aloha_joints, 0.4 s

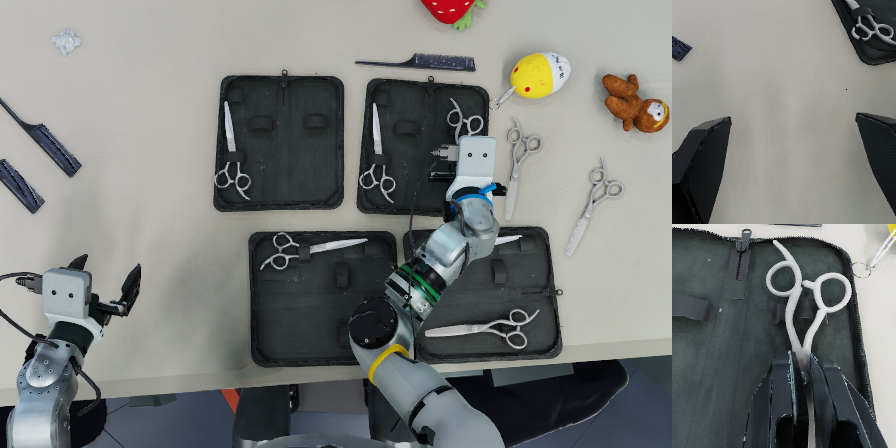R joints -67 21 -74 4 -80 29 50, 402 -243 27, 80 -14 -58, -12 -99 7, 11. L joints 27 57 47 -32 -58 50 -13, 267 273 92, 81 -22 -54, -26 -97 0, 70. Camera 152 -9 845, 19 -4 -98, -9 -100 2
[0.467, 1.000, 0.816, -0.553, -1.013, 0.867, -0.234, 0.86, -1.167, 0.365, -1.287, 0.064, -1.394, 0.508, 0.867, 0.14]

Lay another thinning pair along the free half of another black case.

[0.467, 1.000, 0.816, -0.553, -1.013, 0.867, -0.234, 0.86, -1.159, 0.363, -1.293, 0.076, -1.379, 0.490, 0.854, 0.42]
